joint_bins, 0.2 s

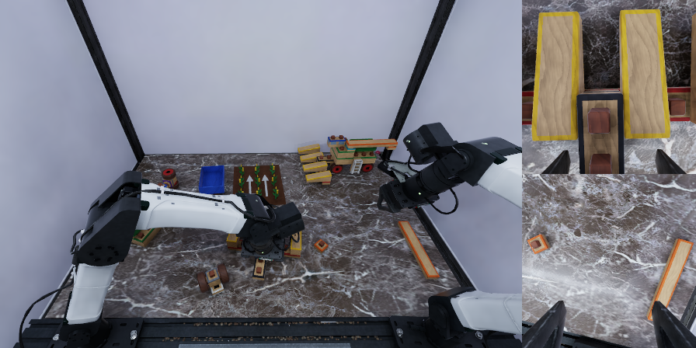R joints 19 64 64 -66 1 1, 241 -328 200, 40 11 -91, 27 -96 0, 63. L joints -72 121 92 -51 -18 -60, 197 0 51, 35 -6 -94, -15 -99 1, 65. Camera -179 3 660, 76 1 -65, 0 -100 -1

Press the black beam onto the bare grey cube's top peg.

128 128 128 128 128 128 172 128 128 128 128 128 128 177
